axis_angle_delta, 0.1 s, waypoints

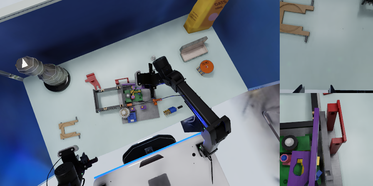R 449 -104 126, 23 65 -72, 94 -33 1, 6. L 230 273 194, 47 -1 -89, -1 -100 0, 28. Camera 284 -35 968, 14 -6 -99, -37 -93 0

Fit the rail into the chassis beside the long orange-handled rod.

right position: -1.8 1.7 0.0; rotation: 0.58 -0.23 0.78 2.5; gripper: 0.0
left position: 0.0 0.0 0.0; rotation: 0.72 0.05 -0.69 0.4; gripper: 2.8
